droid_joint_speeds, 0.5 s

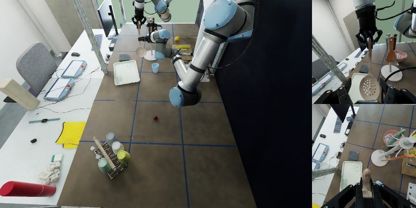R joints 54 -27 102 -133 111 122, 581 -150 417, 17 -14 -98, -96 -27 -13, 25. L joints -38 -123 -111 -137 -92 -10, 525 30 392, 56 -68 -48, -83 -49 -28, 83. Camera 388 1139 999, 2 -58 -81, -100 -2 -1

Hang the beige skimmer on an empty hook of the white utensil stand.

[0.00, 0.00, 0.00, 0.00, 0.00, 0.00, 1.00, -0.01, 0.01, -0.02, 0.01, -0.01, 0.00, 0.05]
